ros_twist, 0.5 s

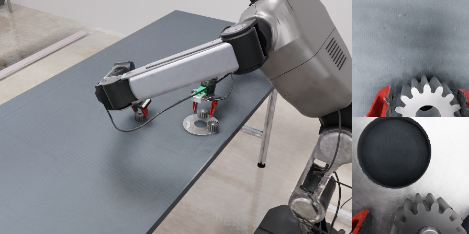R 231 -6 25, 1 35 -94, 100 -2 0, 62. L 435 124 27, 0 -34 -94, -100 2 -1, 41. Camera -337 1118 874, 43 -70 -57, -85 -53 0

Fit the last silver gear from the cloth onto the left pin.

right_twist: {linear: {x: -0.005, y: -0.106, z: 0.121}, angular: {x: 0.00, y: 0.00, z: 0.00}}
right_gripper: {position: 0.063}
left_twist: {linear: {x: -0.114, y: 0.009, z: 0.094}, angular: {x: 0.01, y: 0.01, z: -0.01}}
left_gripper: {position: 0.027}
